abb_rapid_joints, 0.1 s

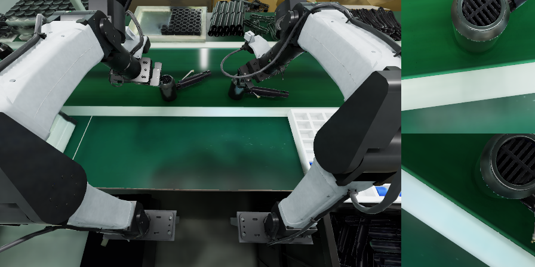R joints 1 109 100 -60 -15 -30, 442 -147 180, 34 27 -90, 56 -83 -3, 97. L joints 2 96 87 -54 4 7, 411 200 205, 47 -5 -88, -11 -99 0, 98. Camera 26 9 574, 46 2 -89, 2 -100 -2
T_ROB_R: MoveAbsJ [1.3,109.1,99.9,-59.7,-15.1,-29.7], vmax, fine, tool0;
T_ROB_R: g_MoveTo 97.5;
T_ROB_L: MoveAbsJ [1.6,95.7,87.2,-53.7,3.7,6.9], vmax, fine, tool0;
T_ROB_L: g_MoveTo 97.6;

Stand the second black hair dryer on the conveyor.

T_ROB_R: MoveAbsJ [0.8,106.7,99.6,-60.0,-15.4,-30.2], vmax, fine, tool0;
T_ROB_R: g_MoveTo 98.2;
T_ROB_L: g_MoveTo 97.9;
